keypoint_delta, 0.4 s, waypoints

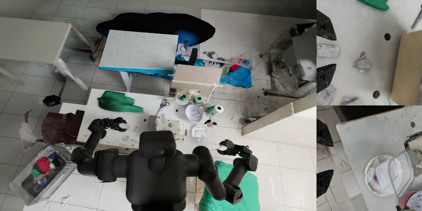R 497 1335 117, -37 91 20, 47 0 88, 47. L -301 1398 307, 52 85 6, 11 0 -99, 47. Camera 1451, -1 94 34, 100 1 0

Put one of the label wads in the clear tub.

R497500491505501497496501492 L497502513490503491502504483
